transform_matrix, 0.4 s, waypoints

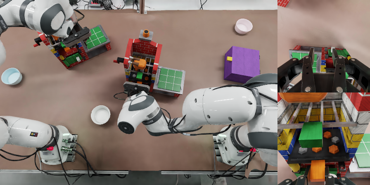R 274 32 180, 76 -15 -64, -19 -98 1, 29. L 444 337 321, 0 0 -100, -56 83 0, 41. Camera -68 31 1063, 32 0 -95, 1 -100 0
right matrix: 0.628 -0.186 0.755 0.274 -0.109 -0.982 -0.151 0.032 0.770 0.013 -0.638 0.180; gripper: 0.029
left matrix: -0.831 -0.556 0.000 0.444 -0.556 0.831 0.003 0.337 -0.001 0.002 -1.000 0.321; gripper: 0.041

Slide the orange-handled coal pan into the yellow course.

right matrix: 0.631 -0.198 0.750 0.174 -0.126 -0.980 -0.152 0.052 0.765 0.001 -0.644 0.187; gripper: 0.000
left matrix: -0.831 -0.556 -0.001 0.444 -0.556 0.831 0.003 0.337 -0.001 0.002 -1.000 0.321
